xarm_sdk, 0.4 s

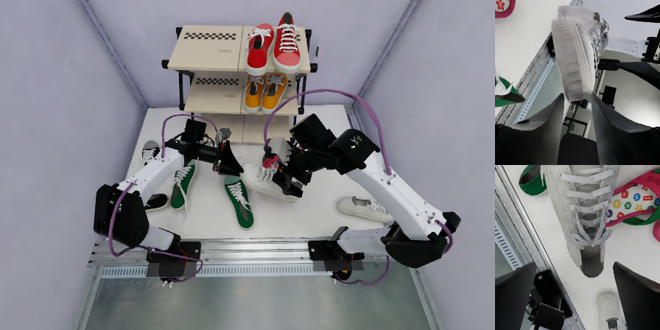R 172 -108 264, 17 48 -86, 93 -37 -2, 87. L 230 50 221, -8 -94 -33, -8 -32 94, 29. Camera -113 16 849, 50 1 -86, -1 -100 -1
right.set_servo_cartesian([172.1, -107.7, 263.7, -178.9, -30.8, 68.0])
right.set_gripper_position(844)
left.set_servo_cartesian([229.6, 50.5, 220.6, 109.0, -2.7, -6.1])
left.set_gripper_position(285)

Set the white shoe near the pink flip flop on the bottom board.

right.set_servo_cartesian([173.5, -139.5, 290.0, -178.5, -34.1, 53.2])
right.set_gripper_position(850)
left.set_servo_cartesian([233.7, 56.0, 222.4, 109.3, -2.9, -0.8])
left.set_gripper_position(3)
